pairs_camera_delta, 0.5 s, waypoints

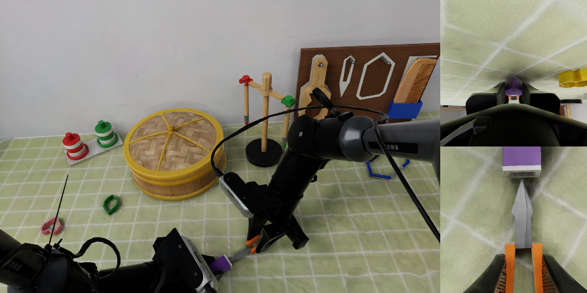R 68 171 569, -32 83 46, -52 -56 64, 22. L -15 209 535, 72 12 69, -52 -57 64, 22. Camera 539, -7 -71 -70

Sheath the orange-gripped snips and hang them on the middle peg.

R: position x=+0 y=-1 z=+1 rotation rx=+0.2 ry=+0.1 rz=+0.1 grip=-11 | L: position x=+10 y=-4 z=+4 rotation rx=-0.5 ry=-0.6 rz=+0.1 grip=-11
